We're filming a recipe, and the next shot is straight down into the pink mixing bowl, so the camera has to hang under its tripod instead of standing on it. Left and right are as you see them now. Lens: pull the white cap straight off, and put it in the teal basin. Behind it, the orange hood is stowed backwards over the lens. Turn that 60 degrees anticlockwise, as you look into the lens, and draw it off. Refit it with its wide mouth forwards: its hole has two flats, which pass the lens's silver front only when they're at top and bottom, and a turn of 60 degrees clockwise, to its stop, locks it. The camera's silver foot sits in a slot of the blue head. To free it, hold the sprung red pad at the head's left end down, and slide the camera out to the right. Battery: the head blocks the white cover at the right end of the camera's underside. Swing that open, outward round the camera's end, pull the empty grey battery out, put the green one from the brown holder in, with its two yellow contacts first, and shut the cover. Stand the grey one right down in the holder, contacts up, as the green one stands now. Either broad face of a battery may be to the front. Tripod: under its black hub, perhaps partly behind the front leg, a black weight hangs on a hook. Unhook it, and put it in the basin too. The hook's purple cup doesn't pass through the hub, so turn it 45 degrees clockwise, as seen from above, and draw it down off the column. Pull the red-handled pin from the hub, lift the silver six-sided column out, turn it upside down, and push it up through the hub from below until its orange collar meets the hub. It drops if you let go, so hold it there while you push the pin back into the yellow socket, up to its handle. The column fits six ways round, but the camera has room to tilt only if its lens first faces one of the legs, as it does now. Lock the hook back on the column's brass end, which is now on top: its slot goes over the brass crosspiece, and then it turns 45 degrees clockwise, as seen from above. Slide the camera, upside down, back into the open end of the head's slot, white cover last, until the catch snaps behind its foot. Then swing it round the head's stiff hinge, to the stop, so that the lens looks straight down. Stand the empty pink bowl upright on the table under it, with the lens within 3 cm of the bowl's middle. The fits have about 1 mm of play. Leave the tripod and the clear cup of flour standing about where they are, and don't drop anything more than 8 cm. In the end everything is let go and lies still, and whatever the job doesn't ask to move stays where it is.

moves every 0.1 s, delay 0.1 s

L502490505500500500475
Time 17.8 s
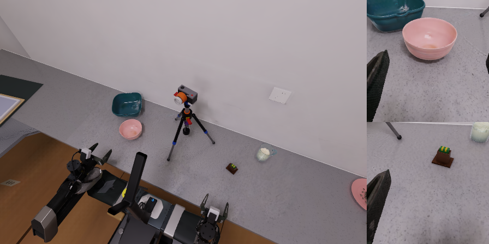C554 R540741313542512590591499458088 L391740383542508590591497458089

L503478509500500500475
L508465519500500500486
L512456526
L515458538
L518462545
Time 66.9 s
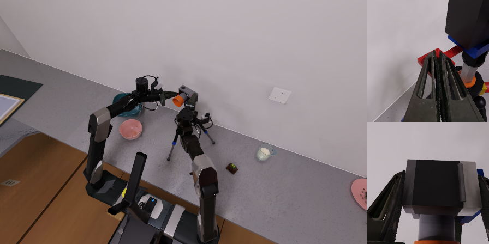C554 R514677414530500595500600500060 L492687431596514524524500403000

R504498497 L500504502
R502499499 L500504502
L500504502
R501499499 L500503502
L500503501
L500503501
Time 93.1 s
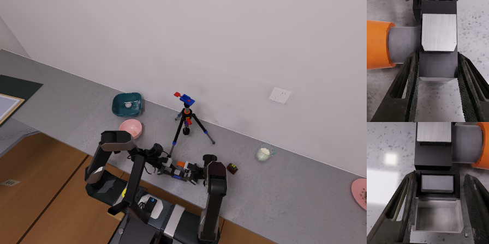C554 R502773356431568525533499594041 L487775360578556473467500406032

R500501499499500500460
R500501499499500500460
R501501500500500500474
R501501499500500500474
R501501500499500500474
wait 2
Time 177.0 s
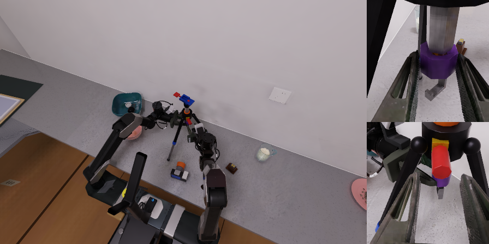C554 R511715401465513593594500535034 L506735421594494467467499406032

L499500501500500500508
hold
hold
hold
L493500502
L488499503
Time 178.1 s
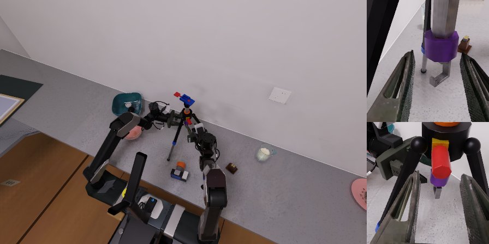C554 R511715401465513593594500535034 L501737423596494473473498404040

L499498495501484500500
L500497492501489500500
L501496487500490499500
L500497492501485499500
L500498490500489500500
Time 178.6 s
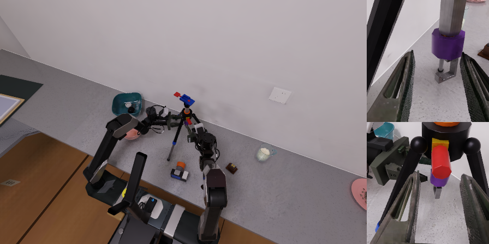C554 R511715401465513593594500535034 L500737424600495498498499400040

L500497490500493500500
L500497494501497500500
L501497495
L501497497
L501497497
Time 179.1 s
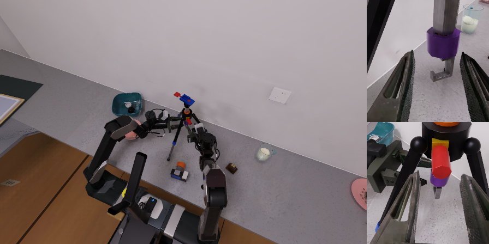C554 R511715401465513593594500535034 L500737422600495508508499400040

L501497497
L501497497
L501498497
L500499498
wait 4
R499502506500498501500 L506501500499502500500
R498504512501497501500 L512502499499504500500
R500505511 L510501500499503500500
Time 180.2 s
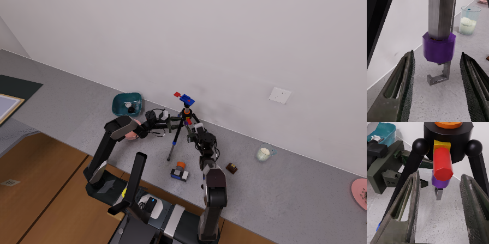C554 R510714402463512592593500537034 L501735421600494506506500400040

R499507509 L508505501
R497504508499499500500 L507503502
R496503509 L507502501500501500500
R497503507 L505503501
R497504506 L504503501
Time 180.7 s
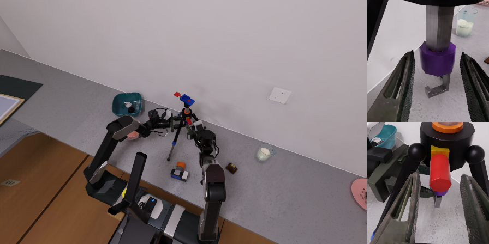C554 R509716407462512592592500538034 L504735421600494503503500400040

R497503507 L504503500
R497502507 L504503500
R498502506 L503503501
R498502504 L501503501
R499502503 L501503501500500501460
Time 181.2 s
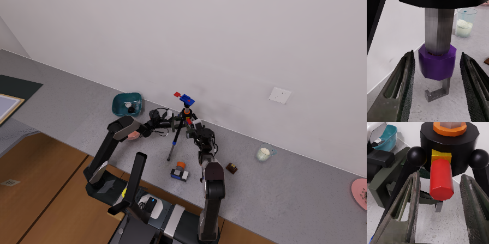C554 R508716409461512591592500539034 L505735421600494503503500400040

R499502502 L501503501500499501460
L500502501499499500467
L500502500499500500467
L500502500500500500467
R500500500500500501466 L500502501
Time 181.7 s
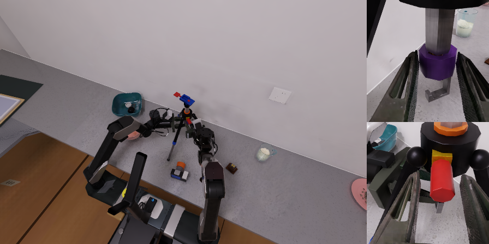C554 R508717409461512591592500539034 L506735421600494503503500400033

R500500500500500501466
R500501500500500500481
R500500500500500500483
R500500500500500500483
R500500500500500500483
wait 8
L500501500500504501490
L499501501500508501490
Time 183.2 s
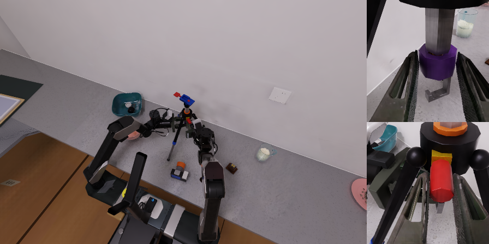C554 R508717409461512591592500539018 L506735421600494502502500400033

L499502501499511501490
L499501501500511500490
L500501501500512500490
L500501501499512500490
L500501501499512500490
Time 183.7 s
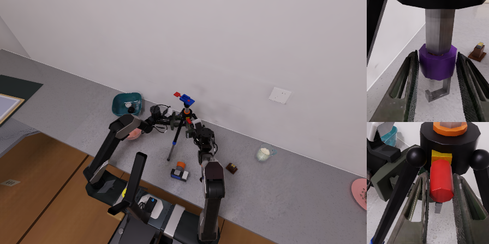C554 R508717409461512591592500539018 L506735421598494483483500401033

L500501501500512500490
L499501501500511500490
L499501501500510500490
L500495502501505499490
L499493504
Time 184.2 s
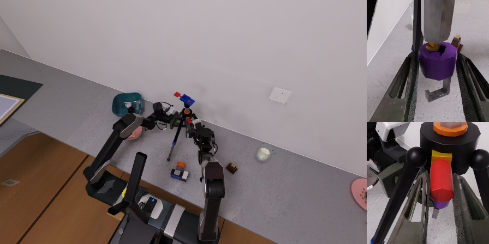C554 R508717409461512591592500539018 L506738420593495464464497407033

L498496501
L498500501
L498500501
L498501501
L498501501
